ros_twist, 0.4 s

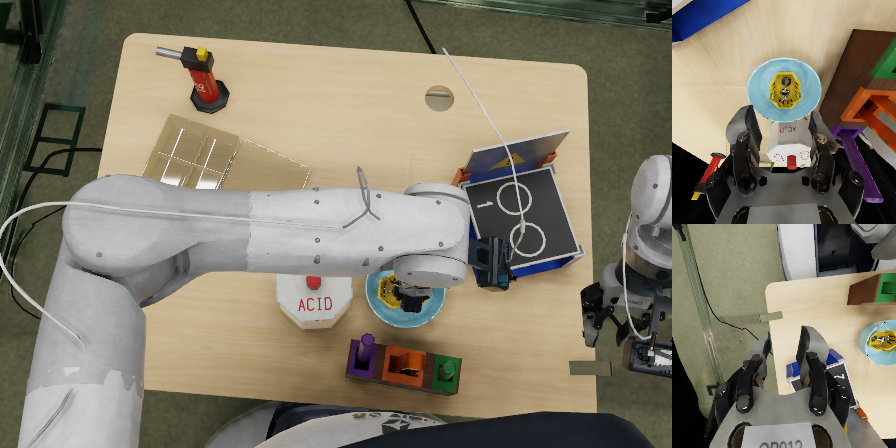R 268 -286 152, -49 5 -87, 10 99 0, 36. L 331 -36 95, 1 -1 -100, -100 0 -1, 67. Camera 125 50 1030, 29 2 -96, 8 -100 0

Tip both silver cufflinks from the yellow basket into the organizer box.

right_twist: {linear: {x: 0.000, y: 0.000, z: 0.000}, angular: {x: 0.00, y: 0.00, z: 0.00}}
right_gripper: {position: 0.036}
left_twist: {linear: {x: -0.002, y: 0.004, z: -0.064}, angular: {x: 0.00, y: 0.00, z: 0.00}}
left_gripper: {position: 0.068}
